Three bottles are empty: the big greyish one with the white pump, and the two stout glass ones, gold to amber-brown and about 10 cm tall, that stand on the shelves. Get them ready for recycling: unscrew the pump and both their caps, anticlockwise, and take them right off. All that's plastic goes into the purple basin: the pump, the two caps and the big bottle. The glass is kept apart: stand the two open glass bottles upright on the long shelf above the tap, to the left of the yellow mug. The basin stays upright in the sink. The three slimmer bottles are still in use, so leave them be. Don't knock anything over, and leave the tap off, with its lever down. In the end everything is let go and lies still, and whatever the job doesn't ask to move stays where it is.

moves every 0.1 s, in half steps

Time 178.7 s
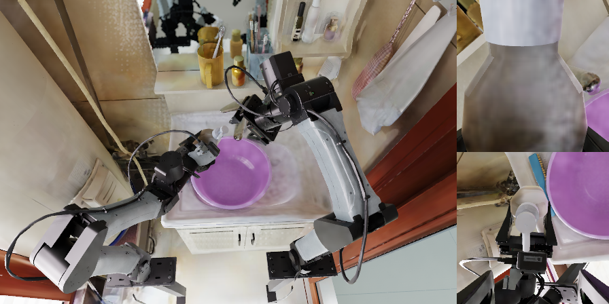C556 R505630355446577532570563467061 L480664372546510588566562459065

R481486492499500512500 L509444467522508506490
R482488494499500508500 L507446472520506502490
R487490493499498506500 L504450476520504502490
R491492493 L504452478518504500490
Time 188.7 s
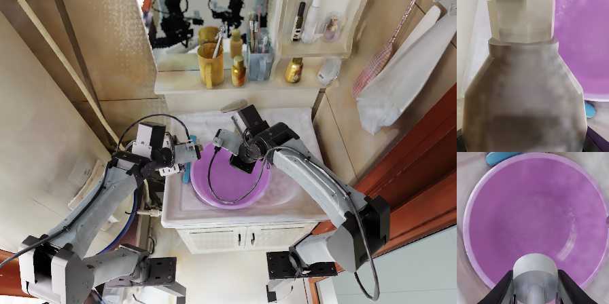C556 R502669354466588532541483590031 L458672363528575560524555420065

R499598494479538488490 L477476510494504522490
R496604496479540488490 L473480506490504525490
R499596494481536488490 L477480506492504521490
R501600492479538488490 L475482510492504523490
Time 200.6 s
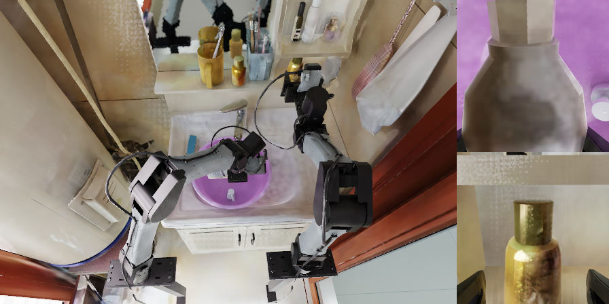C556 R554636419495489599600500505073 L504708369501592539505539408065

R493530554492500499500 L480598516491500507490
R492534539492500501500 L470604517489500509490
R491534529492500501500 L468596519489500509490
R492536523490500501500 L472590522489502507490
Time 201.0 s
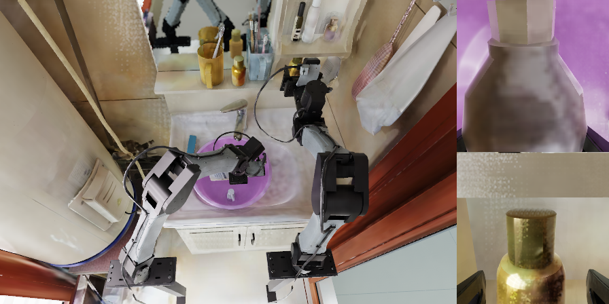C556 R554635424495489599600500505073 L504723374498592538505538408065

R492538517490500499500 L481582526491502505490
R491538515490500499500 L490558523494502503490
R491538513490500499500 L496534522
R491538513490500499500 L499508516
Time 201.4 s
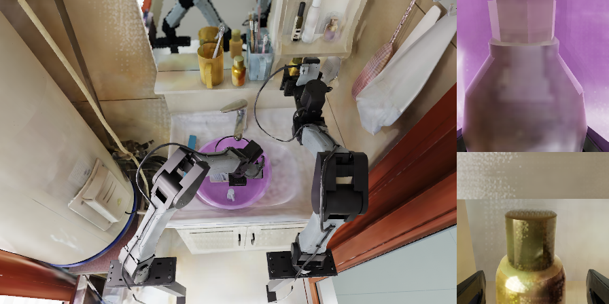C556 R554635425495489599600500505073 L503732377496593537504537407066

R491538513490500501500 L493508509
R493532511492500499500 L487508505
R497518506 L487508505
R500508502 L487508505
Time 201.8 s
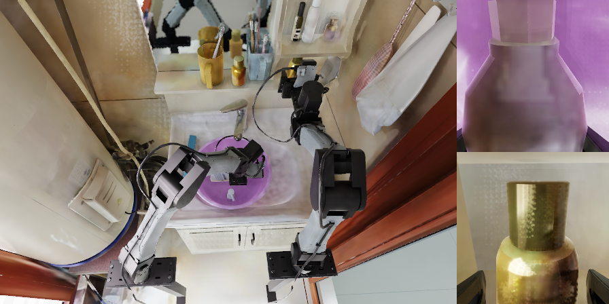C556 R553640426495492600600500505073 L504732377497593537503537407066

L487508505
L490508503
L494508499
R500502500500500500460 L494508497496500500520
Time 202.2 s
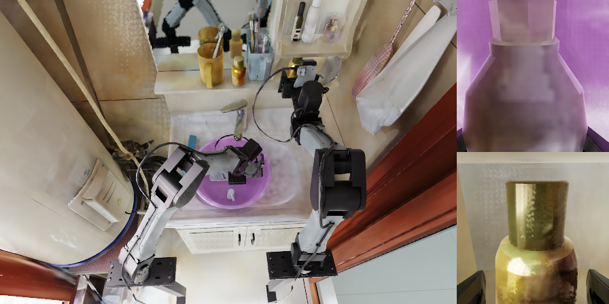C556 R553640426495492600600500505073 L503732378497593537504537407065

R500502500500500500460 L494508497496500500520
R500502500500498500460 L494508497498500500517
R500502500500498500460 L501508492
R500502500500498500460 L503508486
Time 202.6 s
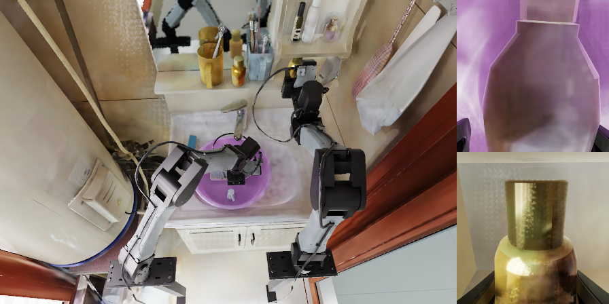C556 R553640426495493600600500505052 L502731380497593537504537407084

R500502500500500500460 L501510486
R501498494 L503496488
R501496488 L507482489
R501492472 L508454479
R502490456 L515424473
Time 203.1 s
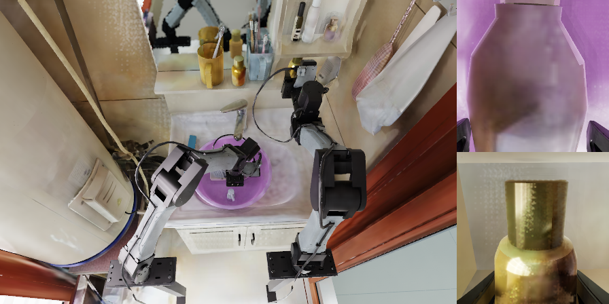C556 R553640426495493600600500505052 L500732378495594534503534406084

R503490448 L522408478505500492500
R502488440 L526386478509500485477
R500486436 L521380472510500483477
R500486430502498498490 L510386457506500482488
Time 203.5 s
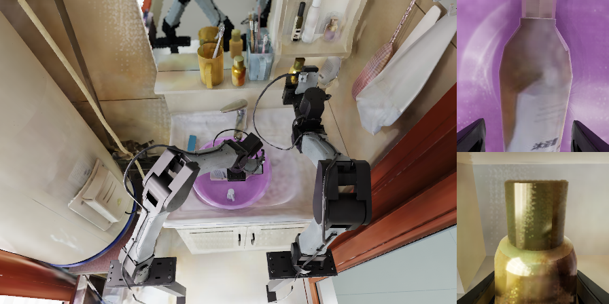C556 R553640418495494600600500505052 L503718375498593536503536407062

R499486446 L504422458501500488500
R495486443502496496490 L492432453499500488500
R492488437505496494490 L483434450499500488500
R487488426505494492490 L477422444499500484500
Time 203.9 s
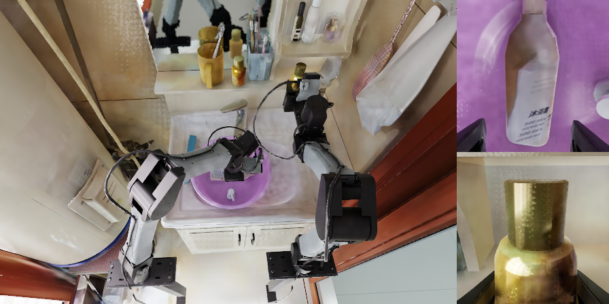C556 R552640410494494600600500506052 L501708369503593537504536407061

R472494433507492489490 L471412449500500480500
R457492440509488485490 L458416450500502480500
R447488443512486481490 L446428451498502482500
R462478454513488485490 L457452464497500488500
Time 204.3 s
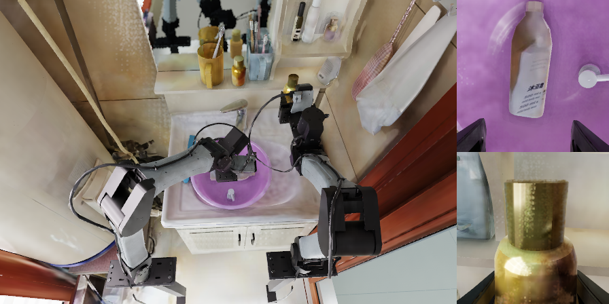C556 R546644403488496599599494511052 L496695363512592538508538408061

R462476456516488483490 L457450470497502490500
R456480454516488481490 L455446468497504490500
R442488448516484479490 L445432465497504486500
R458484458514488483490 L462442474499504488500
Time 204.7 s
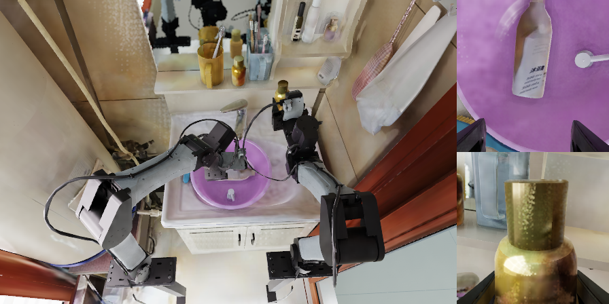C556 R539645398481494598597486518052 L489686360517591538510537408061

R459484460514488483490 L466440475499504488500
R456484456516488481490 L464442473497506488500
R446488451518484480490 L460422476499506484500
R462484458516488483490 L474430481503504484500
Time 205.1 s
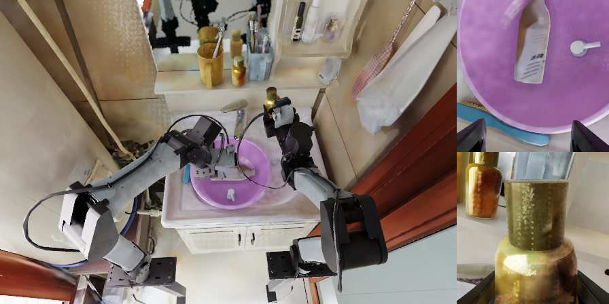C556 R531647394474493596594477524052 L482679357521591536511535407061

R461486460514488483490 L477424484504506482500
R456488456516488483490 L475416484504506482500
R446490451516486479490 L467400485506506480500
R463488460516490483490 L481412488508506483500
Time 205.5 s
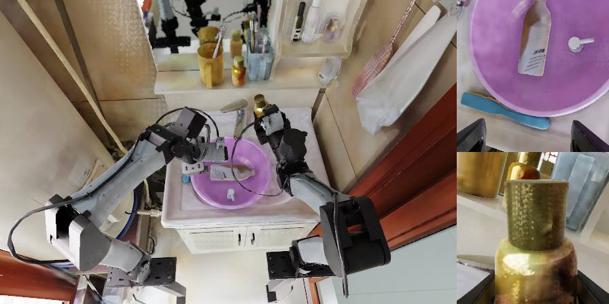C556 R524649390467493594590470530052 L477671356525590535512533406061

R465486461516490483490 L481414486508506481500
R460488458516488483490 L476416482504506482500
R450492451516486481490 L468404481506506480500
R465486461515490485490 L481416484508506481500
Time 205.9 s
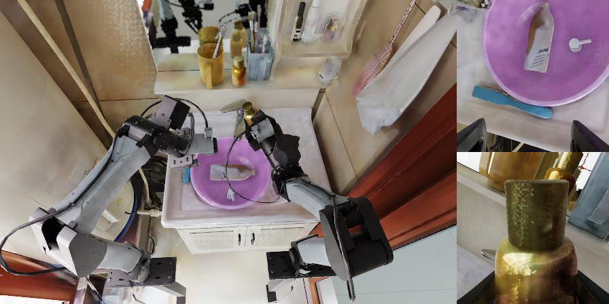C556 R515652385458494590584460536052 L472659355532588536514533407061

R467486461515492485490 L482416482508508481500
R463488460517490486490 L476416478504508482500
R454492454518488484490 L468404477506508480500
R471490465515492487490 L482422482508508483500
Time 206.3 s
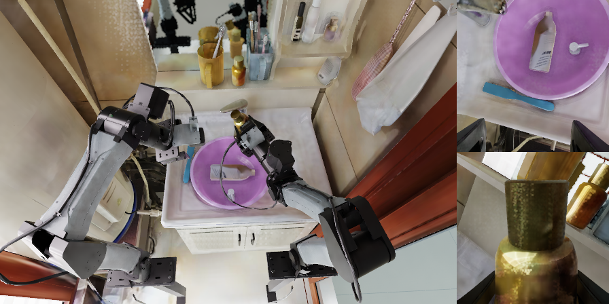C556 R507653380450494587577452541052 L466647354538585536516532407061

R465494463516492483490 L497426486508510481500
R456496458516490481490 L505428484506510478500
R458498458516490483490 L507434489506508480500
R469496465513492485490 L528462499502508482500
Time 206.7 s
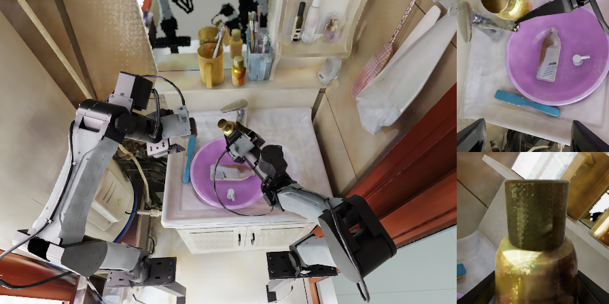C556 R499655375443495582569443545052 L466637353545580539517535408061

R480496474513496487490 L542484504499506486500
R482496476511496489490 L547492508497504486500
R486498479509496491490 L548490504499504486500
R490500481507498493490 L542486502499502488500
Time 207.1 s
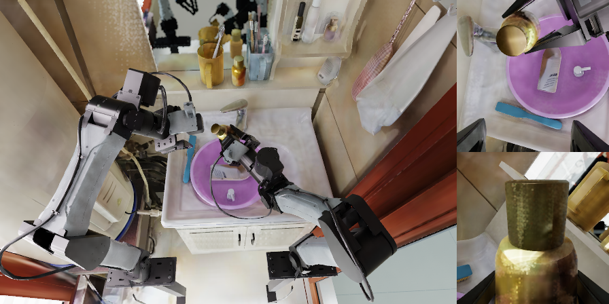C556 R495655372440495579564438545052 L471638356549579537516534407061

R495500486507500495490 L530486497499502490500
R497502488505500494490 L526488496499500490500
R497502488505500494490 L526488498501500490500
R495502487504500496490 L528488497499502490500
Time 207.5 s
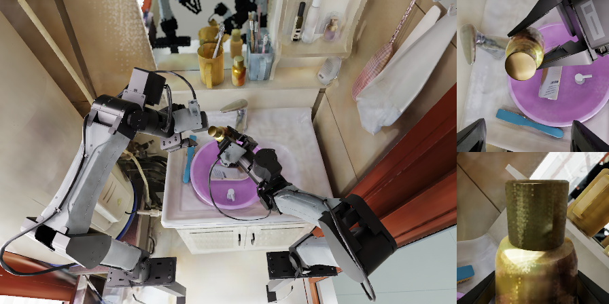C556 R493655371438495578562436545052 L474637357551577538517534408061

R495504487504500496490 L527494494497502492500
R495506489503500494490 L528494497499502492500
R499502490 L524490496499502492500
R503500492 L517492494499500494500
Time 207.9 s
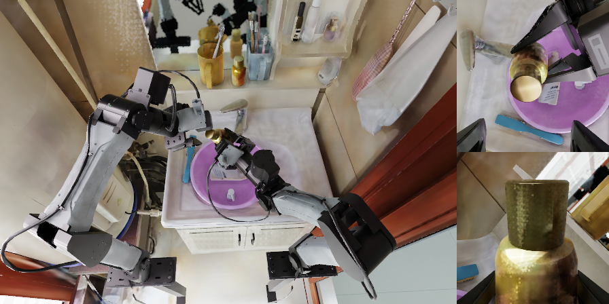C556 R491656370437497578560434546052 L477637358552577537517534407061

R505496494 L513492493499500494500
R507496495 L511490491
R507496495 L511490491
R505496494 L511492491
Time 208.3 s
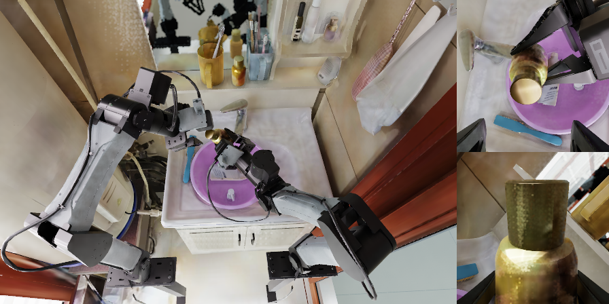C556 R491657370437497578560434545052 L477637358553576537518533407061

R505496494 L509492493
R505494494 L505492492
R504490496 L503494494
R502490496 L501494494
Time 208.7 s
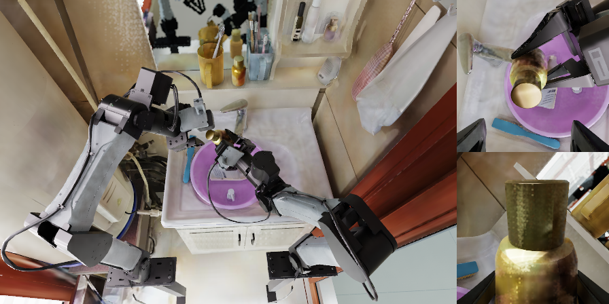C556 R492657369438497578560433545052 L478637357554576537518532407061

R502492498 L498494496
L498494496
L498496498
hold
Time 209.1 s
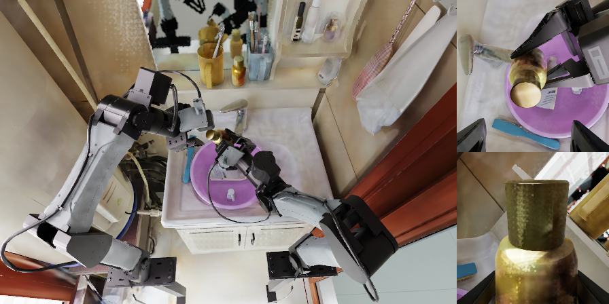C556 R492656369438496578560433544052 L478636357554575537518532407061

hold
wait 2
L504508504502502502500
L509514509
L518534518502506504500
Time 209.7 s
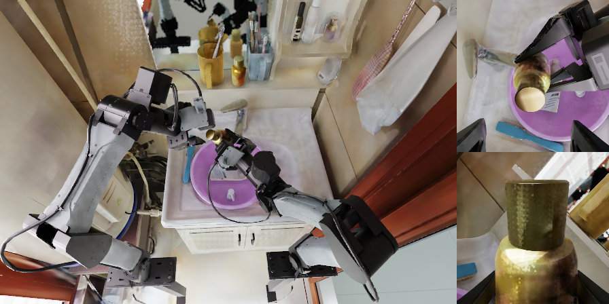C556 R492656369438496578560433544052 L480635358556574539518535408061

L526556526501506506500
L529572529497506508500
L531580529495504510500
L524574524493502511500
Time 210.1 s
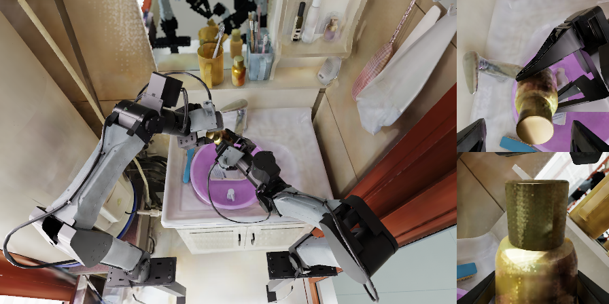C556 R492656369438496578560433544052 L485641362558571539514538409061

L514566519491500511500
L503552514493498511500
L497540512495496510500
L495538510493496509500
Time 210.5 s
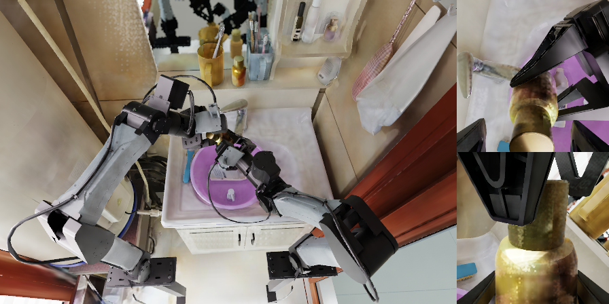C556 R492656369438496578560433544052 L487644363558572538513538408061

L495536510493496509500
L495536510493498509500
L495536510493498509500
L495532508495498508500
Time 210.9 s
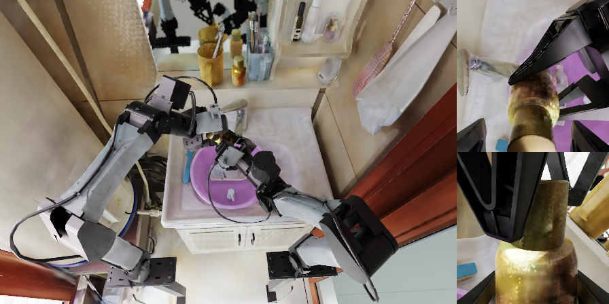C556 R492656369438496578560433544052 L487646363556574537513536408061

L496520504497498506500
L498508502500500502460
L500500502500500500460
L502500500500500500461
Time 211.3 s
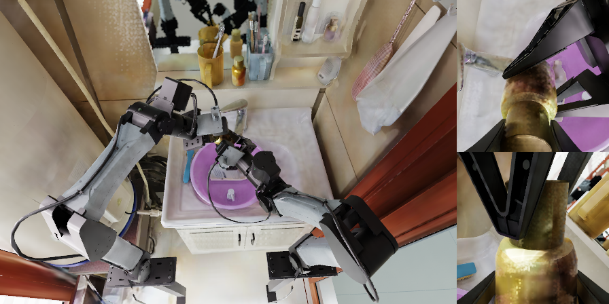C556 R492656369438496579560433544052 L486648364554576537513536407030

L502500500500500500471
L502500500500500500472
L500500502500500500472
R500502500 L500500500477468484490
R502502500 L500500500453436468490
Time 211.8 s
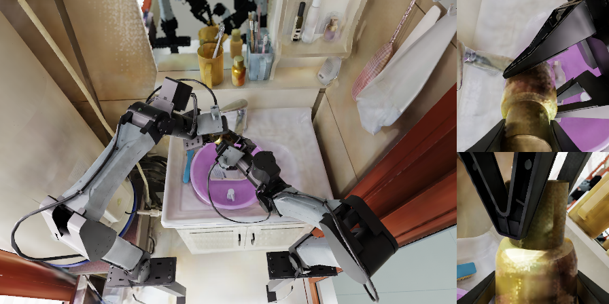C556 R492656369438496579560433544052 L486648363554576537519531407030

R502504500 L500500500434410454490
L500500502423394445490
R500504500 L500500502417388442490
R500506502 L500500502415384440490
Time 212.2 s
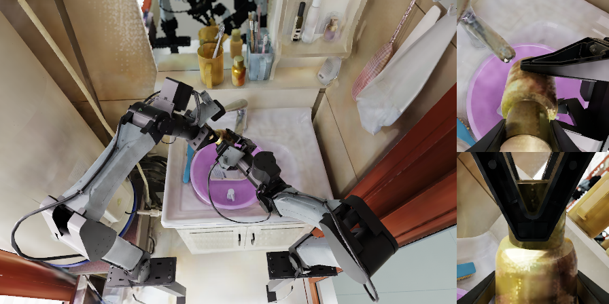C556 R492656369438496579560433544052 L487648363554576537564491424030

R502508502 L498500502415384440490
R502510504 L498500502413382440490
R502512504 L496500504413382440490
R503514506 L496500504415382442490
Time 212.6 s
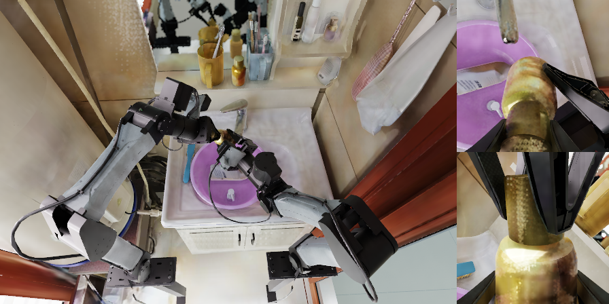C556 R493657369439496579560433543052 L487648363555575536583449480030

R501512506 L495500506415382442490
R499512506 L493500505415380442490
R499510506 L494500503413380442490
R499510506 L494500503413380442490
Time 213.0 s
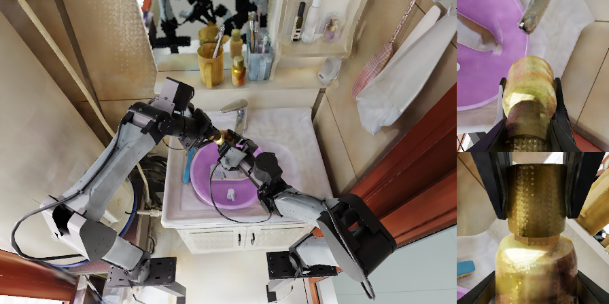C556 R493657369438495578560433544052 L487648363555575536559434548030

R501512506 L492496503438414458490
R503512506 L488492501462446474490
R503514508 L484486499481470488490
R505516509 L482482496491482493490
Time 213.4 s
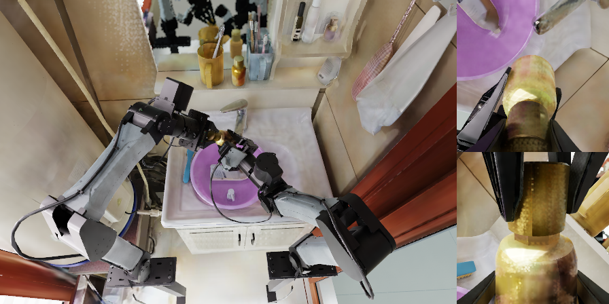C556 R493658369437495577560433544052 L487648362555576535534441573030

R505516511 L480476494494488497490
R507516511 L478470494498492498490
R507514513 L480470496502494498490
R509514513 L480472496502494498490
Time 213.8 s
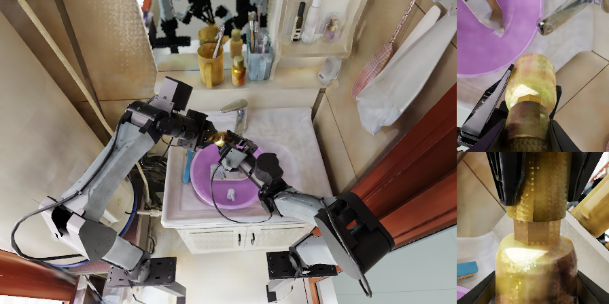C556 R493658369436495576559433545052 L486648362554577535533443575030

R511516513 L478468494502494496490
R511516513 L478468496502494496490
R511514515 L480468498504494496490
R509510513 L482468498504494496490
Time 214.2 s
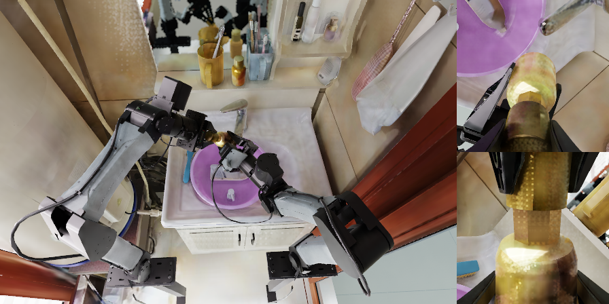C556 R493659369435495576559433545052 L486647361554577534533444576030

R509510513 L482470498504496496490
R509508513 L482470498504496496490
R509508513 L484470499504496496490
R507506511 L488474499506496499490
R505504509 L492480499506496499490
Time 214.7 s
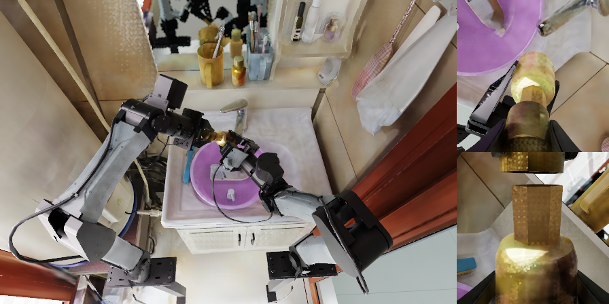C556 R495660370437495577559433544052 L484645361554576535531443576030

R500504504 L496486500
L498492500
hold
hold
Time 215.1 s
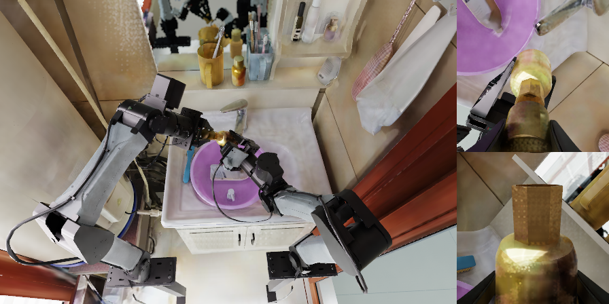C556 R495660371438496578560433544052 L484644361554576537531442575030

hold
R489488507497502506490 L486502497500502504490
R482478516497504510490 L473506491501502510490
R469456531494510518490 L448510481502504518490
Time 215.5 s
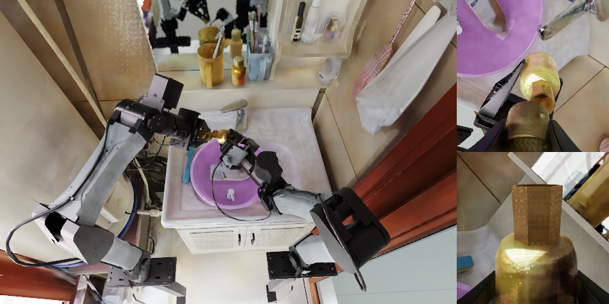C556 R494660373440496580562435544052 L481644360552577536531444576030

R456438536494512524490 L430514473504508524490
R454432538491514527490 L424518473503508528490
R456434540491516529490 L424526473503510532490
R454440540489518531490 L422536473503512534490
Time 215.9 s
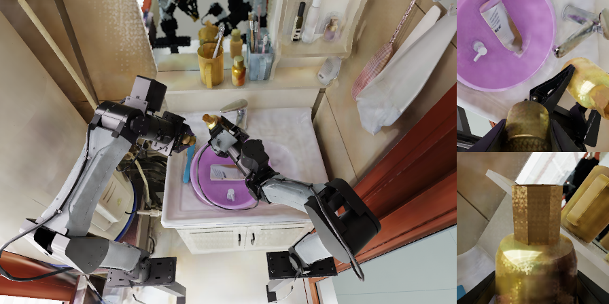C556 R487651379446492584572445542052 L469644356542582538538446575030

R450440540489518531490 L416540472501512536490
R465456527492514523490 L440538478497512528490
R461460527492516523490 L440540478497512528490
R449462527492516525490 L432544474495512530490
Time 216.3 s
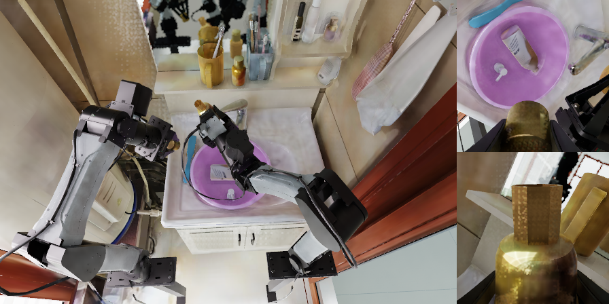C556 R480645385454491588582456537052 L458646352532586539546450573030

R431460532489516529490 L419546466495510536490
R452468522492512521490 L442536475497510528490
R452468522492514523490 L442538477495512528490
R443464525491518527490 L434542474493512530490
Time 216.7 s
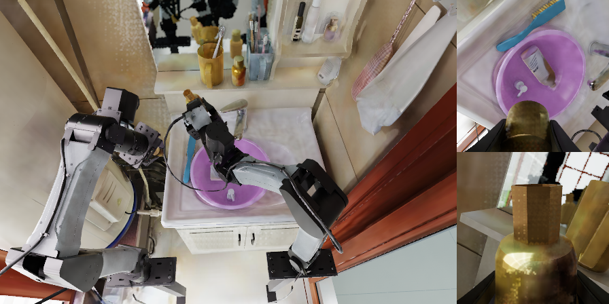C556 R471641391462490592588467533052 L447648349522589540553455572030

R425462529491518531490 L423546469491510533490
R423464527491518531490 L436540472493512530490
R429464530489520531490 L452536477494512524490
R429462530489520533490 L464534481492510519490
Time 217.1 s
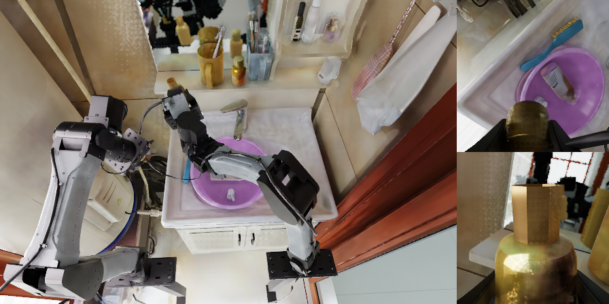C556 R458637397472491596595481526052 L437650345512591541560461570030

R434464536491518531490 L477532486491508513490
R438468544493516530490 L487530489489508509490
R450478544494514526490 L493530491489506507490
R461490553496508518490 L497530492489506505490
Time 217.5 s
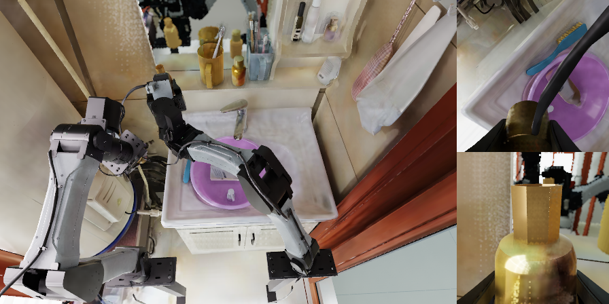C556 R449633405482493598598493518052 L435650345509591541562463569030

R470498562499504512490 L497528492489504505490
R478502568499500508490 L499528492490504503490
R487514573 L499520494492504503490
R491520574 L500514496494502501490
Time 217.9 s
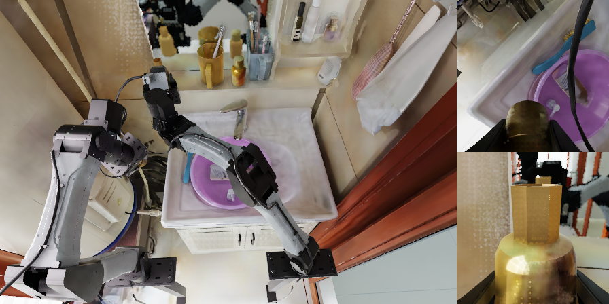C556 R444635415485493599599498515052 L435653344509592538563465569030

R489518551 L500508500
R485514527502494502490 L500506500
R485502509502494500490 L500506500
R486500503502494500490 L500504500
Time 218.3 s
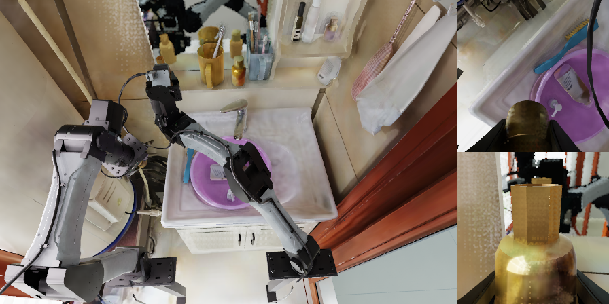C556 R444638421486493599599499514052 L435654344508593537564467569030

R488500501500494500490
R488500501500494500490
R488500501
R490500501
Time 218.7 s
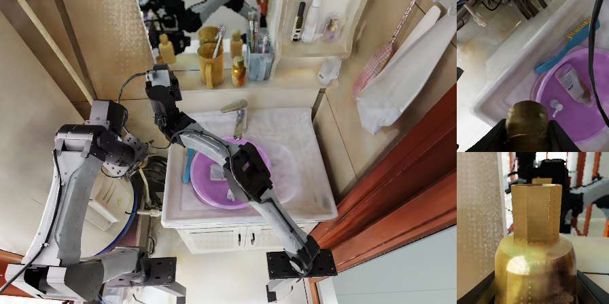C556 R444638422486493599599499514052 L435654344508593536564467570030

R492498501500496498517
R494500501500496498517
R498500500500498498515
R498510502
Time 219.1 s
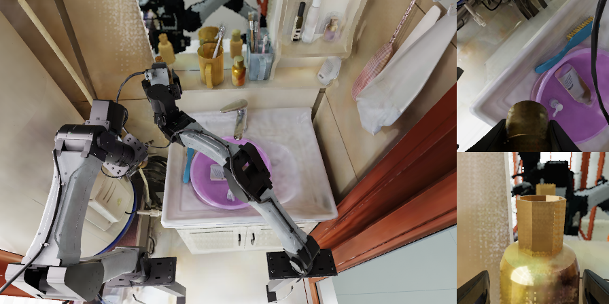C556 R443637421483492598599500517067 L435654344508593536564467570030

R502512502
R502510502
R503508490
R504504480
R510500453
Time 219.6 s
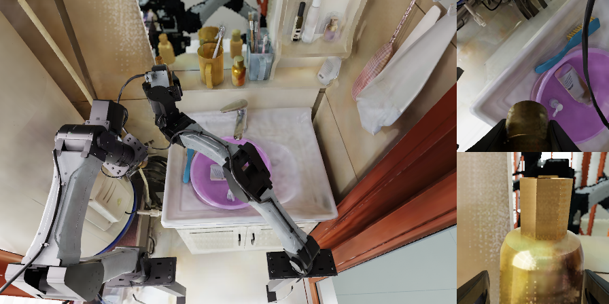C556 R443639421483493598599498517067 L435654344508593536564467570030

R517480425
R515476427
R520466415
R535460409505504507500
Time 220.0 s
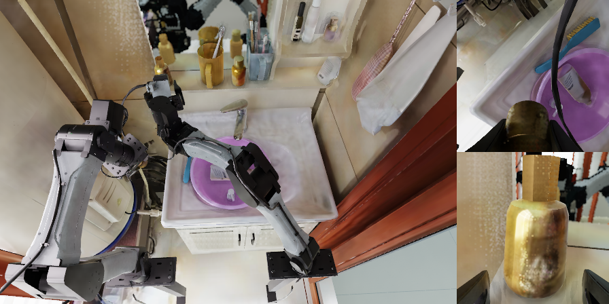C556 R445642412482495598598496518067 L435654344508593536564467570030

R542456415505506507500
R557456427503506506500
R572464436504508504500
R584470441504508504500
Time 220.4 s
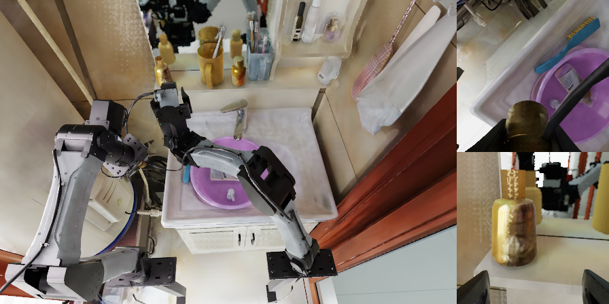C556 R454640402484494599599497516067 L435654344508593536564467570030

R589472452504508504491 L506504503500504502490
R594476460504510504491 L510508503498508502490
R597478467504510504500 L512512503498510502490
R606484480504510502500 L520522504497520506490
